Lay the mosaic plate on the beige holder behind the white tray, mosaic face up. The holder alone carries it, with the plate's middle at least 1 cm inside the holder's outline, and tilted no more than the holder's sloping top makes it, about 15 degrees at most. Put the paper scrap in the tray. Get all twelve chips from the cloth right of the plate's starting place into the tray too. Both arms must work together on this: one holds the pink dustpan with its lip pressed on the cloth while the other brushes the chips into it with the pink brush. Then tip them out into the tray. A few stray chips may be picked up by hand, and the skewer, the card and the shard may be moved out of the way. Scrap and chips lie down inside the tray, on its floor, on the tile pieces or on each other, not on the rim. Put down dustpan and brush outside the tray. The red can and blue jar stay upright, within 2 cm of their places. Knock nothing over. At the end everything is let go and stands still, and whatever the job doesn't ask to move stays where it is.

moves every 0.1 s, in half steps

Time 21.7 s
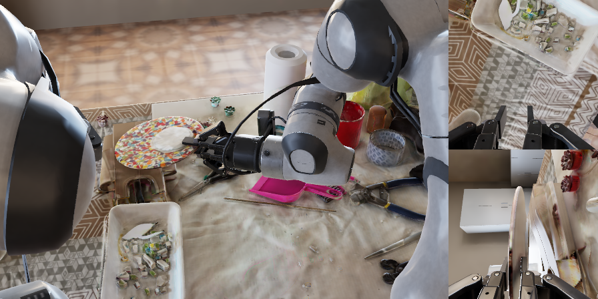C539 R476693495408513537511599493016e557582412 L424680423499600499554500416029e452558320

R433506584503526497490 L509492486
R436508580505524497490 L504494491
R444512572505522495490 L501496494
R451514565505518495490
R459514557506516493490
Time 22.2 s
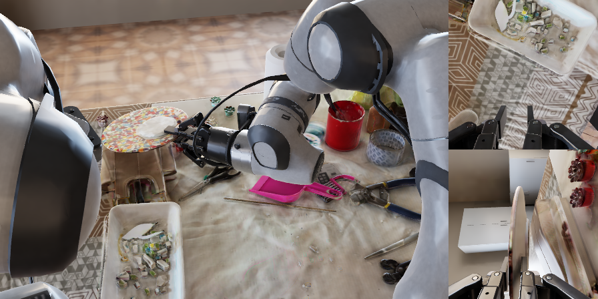C539 R466693505414514549510599490016e552585413 L425679421500600500553500415029e453559317

R467512548505512495490
R473514541506510493490 L502504502
R478516534504506493490 L502504502
R481520531504504491490 L502504502
R482520527504504491490 L501502504
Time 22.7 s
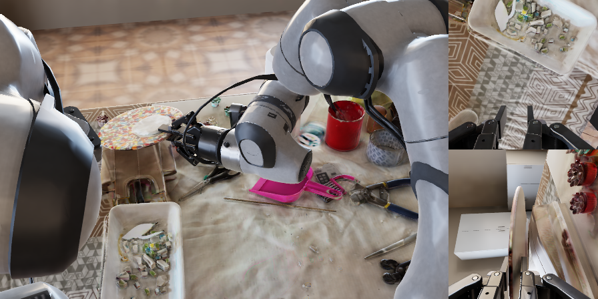C539 R462695509416516552512599489016e549588414 L425679421500600500553500415029e453559317

R482520527502504490490 L501502504
R480520524502504490490 L501502504
R483516521504504493490 L501502504
R488516518504502493490 L501502504
R491518514504502493490 L499500504
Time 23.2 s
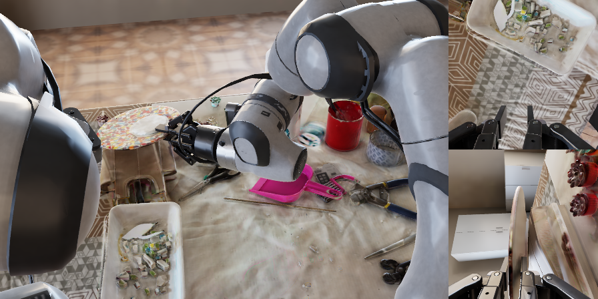C539 R461696510417517552513598488016e548589414 L425679421500600500553499415029e453558317

R493516515504502493490 L499498506
R495516513504502493490 L499498506
R495516513504502493490 L499498506
R496516511501502494490 L499498504
R496516507
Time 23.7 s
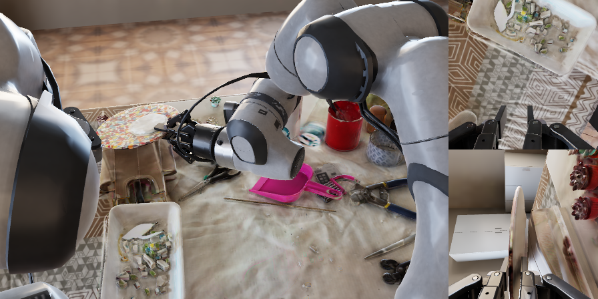C539 R460697512417518553515598489016e548590415 L426679421500600500553500415029e452558317

R499514504
R502512500
R502510498
R503508497
R503508497
R503506497
R503506497
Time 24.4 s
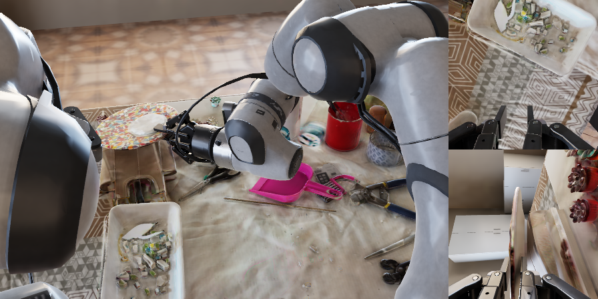C539 R460698512418519554516598490016e547591415 L426679421500600500553500415029e452558317

R503506497
R503504497
R502502498
hold
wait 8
R502500498500500500540
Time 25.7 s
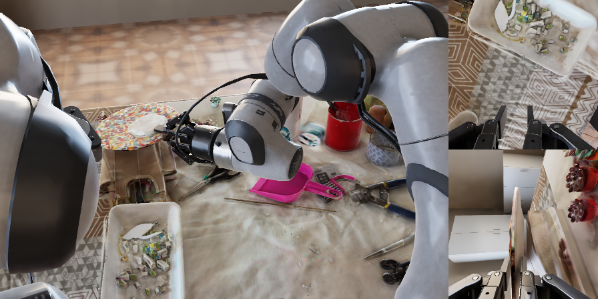C539 R460698512418519553516598489016e547591415 L426679421500600500553500415029e452558317

R502500498500500500540
R502500498500500500540
R498494500502500500536
R498490500502500502527
R498490500502500502517
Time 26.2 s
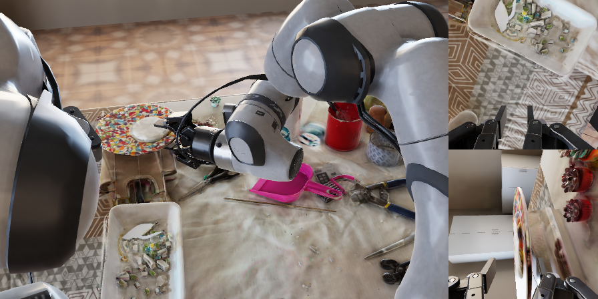C539 R460699512418520554517598489054e547591415 L426679421500600500553500415029e452558317

R498492500502500502508
R500494498
hold
hold
hold
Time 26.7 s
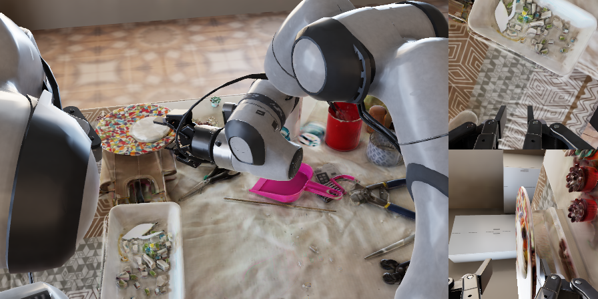C539 R460698512418519554516598489062e547591415 L426679421500600500553500415029e452558317

hold
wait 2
R519498486
R538496475
R555492465
R566488459501500496500
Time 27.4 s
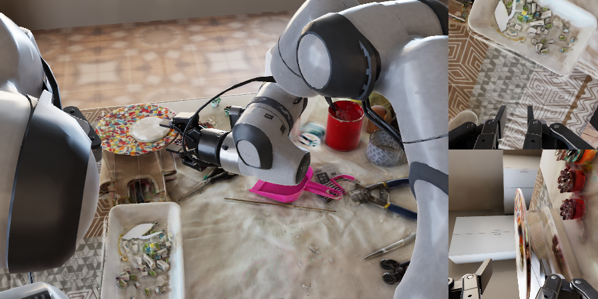C539 R464698509418519554515598488062e549588414 L425679421500600500553500415029e452558317

R569480454493500492500
R570472450488498487500
R569462447477502483500
R569460447466506478500
R568464451458512479500
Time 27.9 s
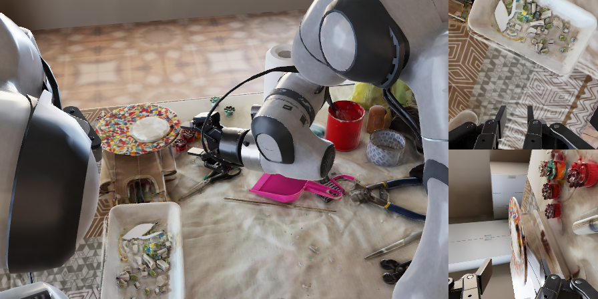C539 R478695503422530555521595477062e555578407 L425679421500600500553500415029e452558317

R565470453455518480500
R563482454456524484500
R560492458456526484500
R561500462456530486500
R560500468457532489500
